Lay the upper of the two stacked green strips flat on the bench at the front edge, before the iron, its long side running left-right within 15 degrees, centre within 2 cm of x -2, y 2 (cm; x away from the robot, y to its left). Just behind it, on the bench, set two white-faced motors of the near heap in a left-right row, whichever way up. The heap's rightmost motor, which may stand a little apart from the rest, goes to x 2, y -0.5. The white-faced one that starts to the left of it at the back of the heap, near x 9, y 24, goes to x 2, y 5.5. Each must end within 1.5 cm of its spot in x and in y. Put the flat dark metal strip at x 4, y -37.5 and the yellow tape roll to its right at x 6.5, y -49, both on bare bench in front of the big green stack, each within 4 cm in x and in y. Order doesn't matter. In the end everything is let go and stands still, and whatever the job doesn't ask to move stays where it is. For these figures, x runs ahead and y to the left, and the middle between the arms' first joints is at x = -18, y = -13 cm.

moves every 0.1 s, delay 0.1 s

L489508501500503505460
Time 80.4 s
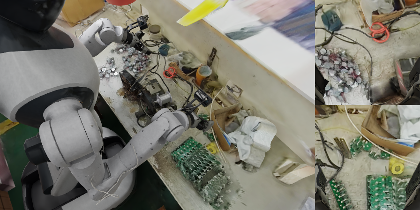C560 R546694346565559548561497420121e444687277 L483691454574561529536500407121e372683401

L479516502499505509460
L472520505499506512460
L470522505499506513460
L473520505500505511460
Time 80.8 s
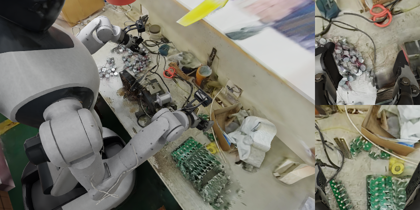C560 R546694346565559548561497420121e444687277 L475698454567571522528503404070e368681405

L473521505500506511465e481492519
L471522504499506512481e479489523
L472521505499506512492
L472521504499506512500
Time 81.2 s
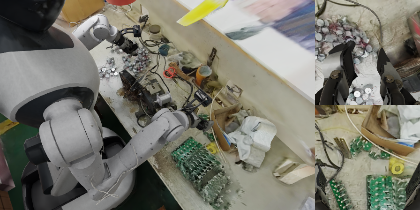C560 R546694346565559548561497420121e444687277 L464706455557581515519505402029e361678412

L470522505499506513500
L473521505499506511500e480483527
L473520505500506511500e478479531
L469523504500507514500
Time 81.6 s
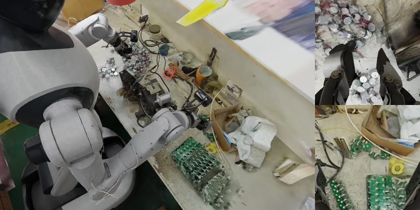C560 R546694346565559548561497420121e444687277 L453714456544589509509506401028e356674419

L472521502499506512500
L473521503499506511500e487479525
L470522503499507513500e486474531
L471521504500506513500
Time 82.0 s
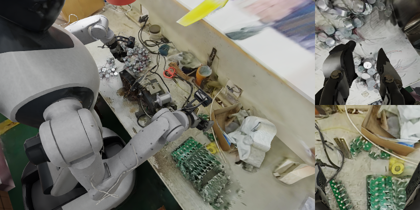C560 R546694346565559548561497420121e444687277 L442723457529596505499505400028e350667428

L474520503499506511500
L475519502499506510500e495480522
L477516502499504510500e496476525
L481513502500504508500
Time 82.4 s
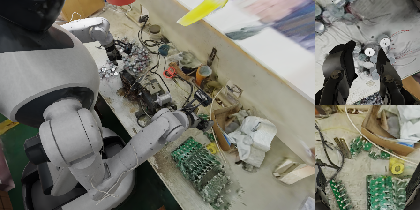C560 R546694346565559548561497420121e444687277 L432730458514599501490503401028e348660436

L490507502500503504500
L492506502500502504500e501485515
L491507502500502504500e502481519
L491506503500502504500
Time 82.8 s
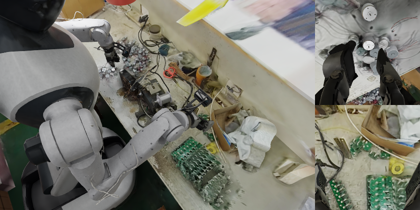C560 R546694346565559548561497420121e444687277 L427734458507600501486502401028e348655441

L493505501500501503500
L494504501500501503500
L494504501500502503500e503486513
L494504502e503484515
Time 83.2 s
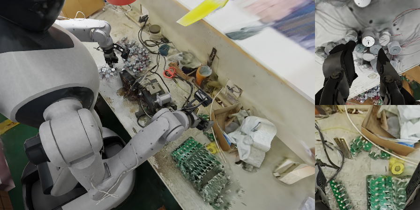C560 R546694346565559548561497420121e444687277 L424736459503600500484500401028e348652444

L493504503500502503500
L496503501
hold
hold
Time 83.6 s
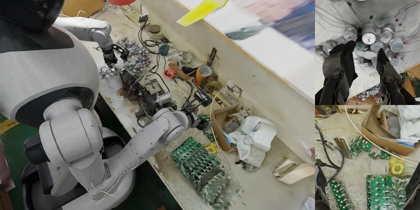C560 R546694346565559548561497420121e444687277 L422737459500600500482500402028e349649447

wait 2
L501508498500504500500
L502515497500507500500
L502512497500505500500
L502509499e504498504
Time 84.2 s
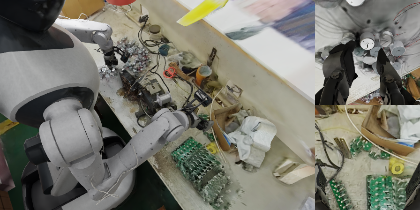C560 R546694346565559548561497420121e444687277 L423740458500600500476500403028e350650447

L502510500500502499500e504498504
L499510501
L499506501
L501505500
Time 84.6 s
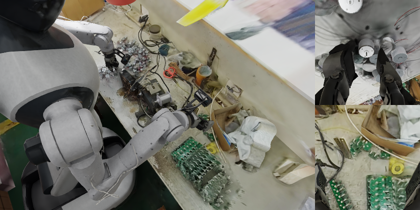C560 R546694346565559548561497420121e444687277 L423744458501600499474500403028e351650447

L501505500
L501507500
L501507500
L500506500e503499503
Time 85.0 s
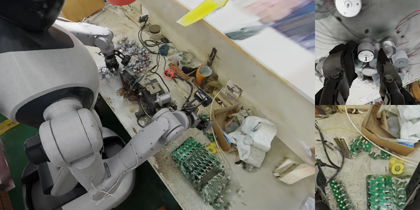C560 R546694346565559548561497420121e444687277 L423746458501600499474500403028e352651447

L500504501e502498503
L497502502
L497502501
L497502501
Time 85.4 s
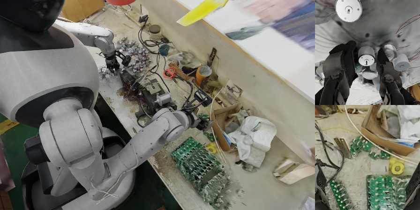C560 R546694346565559548561497420121e444687277 L424747458502600499474500403028e353651447

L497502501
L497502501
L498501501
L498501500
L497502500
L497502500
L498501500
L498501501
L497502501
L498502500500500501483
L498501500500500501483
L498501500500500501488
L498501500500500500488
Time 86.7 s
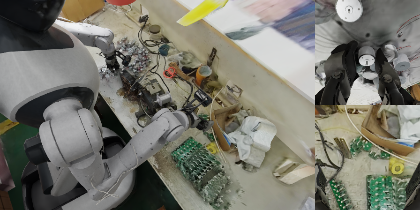C560 R546694346565559548561497420121e444687277 L424747458501600499474500403023e353652447

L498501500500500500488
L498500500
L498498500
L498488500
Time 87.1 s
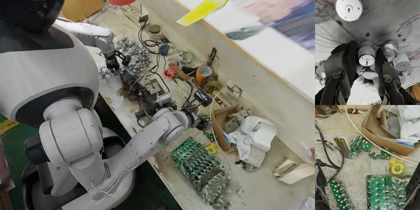C560 R546694346565559548561497420121e444687277 L424747458501600499474500404023e352651448

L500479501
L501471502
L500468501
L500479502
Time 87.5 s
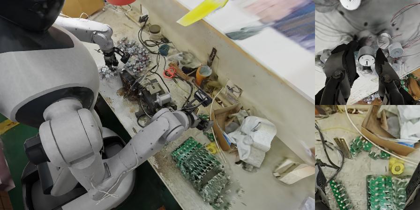C560 R546694346565559548561497420121e444687277 L423739458501600499474499403023e351647450

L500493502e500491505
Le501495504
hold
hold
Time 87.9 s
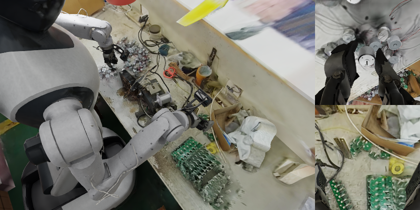C560 R546694346565559548561497420121e444687277 L423735458501600499474499403023e350643452

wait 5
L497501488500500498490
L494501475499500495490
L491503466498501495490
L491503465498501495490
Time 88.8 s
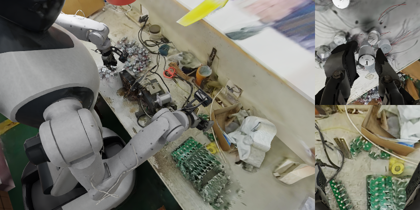C560 R546694346565559548561497420121e444687277 L423735452506600499474500403023e347640451

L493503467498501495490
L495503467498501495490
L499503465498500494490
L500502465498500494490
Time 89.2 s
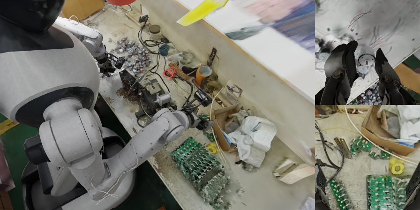C560 R546694346565559548561497420121e444687277 L421736440513599497474500403023e343637450

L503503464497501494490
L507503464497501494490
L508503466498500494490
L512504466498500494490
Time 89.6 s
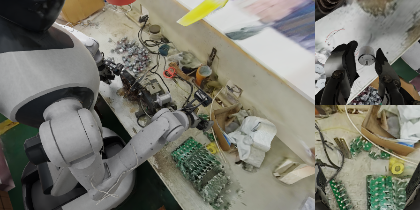C560 R546694346565559548561497420121e444687277 L424737425524597494474501404023e341641446

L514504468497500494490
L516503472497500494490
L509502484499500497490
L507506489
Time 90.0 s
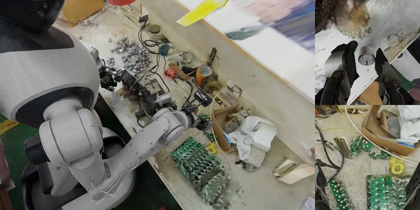C560 R546694346565559548561497420121e444687277 L429738414531595491473500404023e340648441

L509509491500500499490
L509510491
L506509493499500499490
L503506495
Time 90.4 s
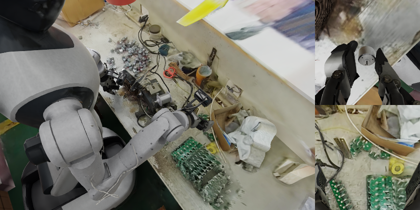C560 R546694346565559548561497420121e444687277 L433741410533594491474500404023e342653437

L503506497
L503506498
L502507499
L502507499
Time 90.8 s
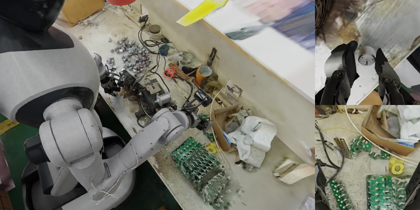C560 R546694346565559548561497420121e444687277 L434744409533594490474499404023e343655436

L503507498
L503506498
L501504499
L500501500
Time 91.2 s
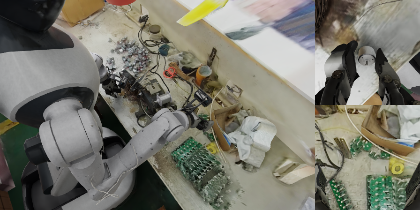C560 R546694346565559548561497420121e444687277 L435746408533594490474499404023e343657435

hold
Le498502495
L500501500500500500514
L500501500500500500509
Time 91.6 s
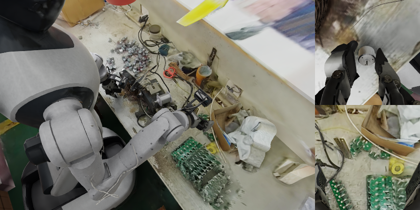C560 R546694346565559548561497420121e444687277 L435746408533594490473499404024e343657434

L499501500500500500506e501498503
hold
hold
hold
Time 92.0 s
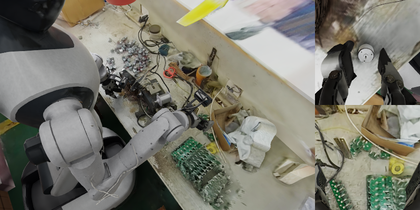C560 R546694346565559548561497420121e444687277 L435746408534594490474499404032e343657435

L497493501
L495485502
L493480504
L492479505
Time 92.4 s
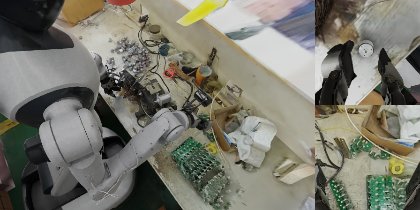C560 R546694346565559548561497420121e444687277 L434742408534594490474499404032e342654437

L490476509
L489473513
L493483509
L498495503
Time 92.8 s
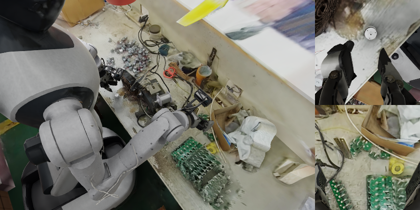C560 R546694346565559548561497420121e444687277 L430733412533594490474499403032e339645442

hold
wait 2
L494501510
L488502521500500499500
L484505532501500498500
